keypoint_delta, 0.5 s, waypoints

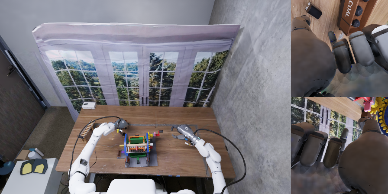R 204 1077 656, -48 81 33, 4 39 -92, 28, tips -72 -142 226, -70 -179 227, -35 -148 128, -15 -150 123, 1 -156 117. L -221 1234 771, -21 97 12, 46 -1 89, 46, tips -62 143 221, -61 198 222, -27 155 120, -5 155 118, 13 161 109. Camera 1312, -1 71 70, 100 1 0

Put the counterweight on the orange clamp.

R500500500500499504500502496t500500500i500500500m500500500 L502520500500499506495499498i500500500m500500500l500500500
